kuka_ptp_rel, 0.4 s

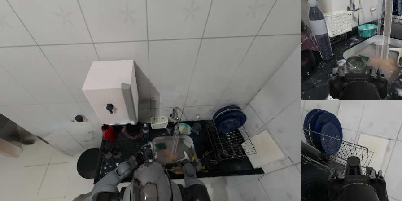R joints -93 80 35 103 5 -1 65, 308 -563 136, 37 -93 0, -90 -36 24, 70. L joints 79 -44 6 -115 -28 16 -1, 390 29 61, 63 -62 -47, -71 -71 -1, 62. Camera -60 -9 1326, 64 -1 -77, -4 -100 -2

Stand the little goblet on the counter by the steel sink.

R: PTP_REL {A1 1.34, A2 -5.23, A3 -0.83, A4 -1.47, A5 4.95, A6 -0.03, A7 1.58}
R: GRIP(68.8)
L: PTP_REL {A1 -0.02, A2 -0.44, A3 0.48, A4 1.20, A5 0.55, A6 -0.95, A7 0.20}
L: GRIP(21.0)
